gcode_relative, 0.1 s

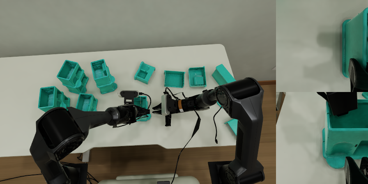R 275 -46 60, 2 85 -52, 100 -3 0, 13. L 275 63 68, 35 -1 -94, -3 -100 0, 2. Camera 25 8 852, 40 3 -91, -1 -100 -4

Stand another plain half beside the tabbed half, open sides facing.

T1 G91 G1 X0.0 Y0.0 Z0.0 A0.0 B0.0 C0.0 S12.4
T2 G91 G1 X0.1 Y0.3 Z-0.1 A0.0 B0.0 C0.0 S0.0
